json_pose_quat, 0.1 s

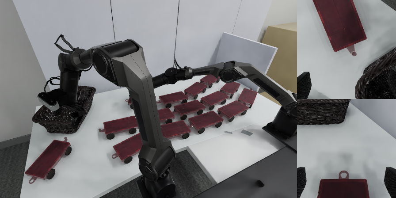R 477 213 97, 43 79 -44, 87 -49 -1, 93. L 317 538 150, -4 33 -94, 83 53 15, 94. Camera -229 435 569, 74 -33 -58, -41 -91 0
{"right": {"position": [0.477, 0.213, 0.097], "rotation": [0.272, -0.734, -0.428, -0.452], "gripper": 0.093}, "left": {"position": [0.317, 0.538, 0.150], "rotation": [0.097, -0.464, -0.870, -0.139], "gripper": 0.094}}

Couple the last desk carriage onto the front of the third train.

{"right": {"gripper": 0.094}, "left": {"position": [0.292, 0.570, 0.150], "rotation": [0.108, -0.409, -0.898, -0.121], "gripper": 0.093}}
